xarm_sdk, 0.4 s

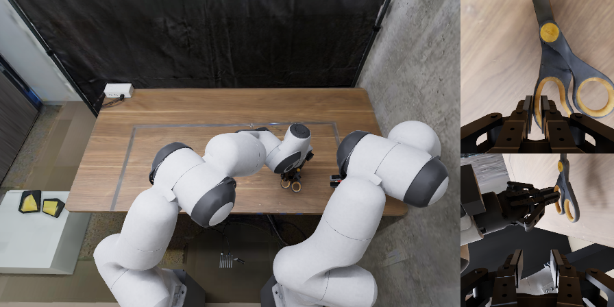R 359 -407 169, 8 96 -28, -30 -24 -92, 30. L 428 -237 72, 0 0 -100, -77 -64 0, 9. Camera -97 -27 1106, 53 2 -85, 1 -100 -2
right.set_servo_cartesian([358.9, -406.8, 168.8, -106.9, 15.2, -9.6])
right.set_gripper_position(296)
left.set_servo_cartesian([428.3, -236.5, 71.8, 179.8, 0.2, -49.9])
left.set_gripper_position(88)

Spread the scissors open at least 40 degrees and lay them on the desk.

right.set_servo_cartesian([363.2, -402.2, 156.3, -93.6, 3.0, -5.6])
right.set_gripper_position(298)
left.set_servo_cartesian([420.3, -235.8, 86.0, 179.8, 0.2, -34.0])
left.set_gripper_position(2)
